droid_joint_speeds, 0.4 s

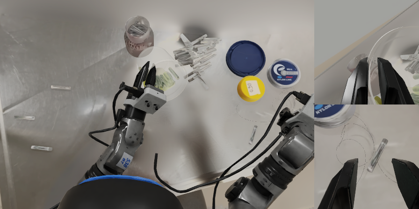R joints -28 -17 -45 -9 -8 80 14, 263 -374 35, 54 -36 -77, -56 -83 0, 40. L joints -21 8 -32 -15 24 27 16, 349 -1 139, 96 -27 4, -21 -83 -51, 10. Camera 106 -21 700, 26 0 -96, 2 -100 0

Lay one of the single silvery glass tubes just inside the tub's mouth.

[-0.02, 0.01, -0.03, 0.33, 0.00, -0.32, -0.02, 0.52, 0.00, 0.00, 0.00, 0.00, 0.00, 0.00, 0.00, 1.00]
